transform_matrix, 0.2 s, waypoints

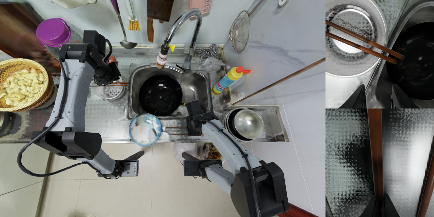R 217 -166 13, -1 1 -100, -100 0 1, 6. L 434 230 180, 21 3 -98, 45 -89 7, 27. Camera 151 0 704, 25 -1 -97, 0 -100 1
right matrix: 0.000 -1.000 -0.011 0.217 -1.000 -0.001 0.008 -0.166 -0.008 0.011 -1.000 0.013; gripper: 0.006
left matrix: 0.870 0.446 0.212 0.434 0.451 -0.892 0.028 0.230 0.202 0.071 -0.977 0.180; gripper: 0.027

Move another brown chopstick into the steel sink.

right matrix: -0.002 -1.000 0.005 0.223 -1.000 0.002 0.001 -0.163 -0.001 -0.005 -1.000 0.015; gripper: 0.013
left matrix: 0.882 0.406 0.238 0.429 0.420 -0.907 -0.011 0.218 0.212 0.110 -0.971 0.190; gripper: 0.028
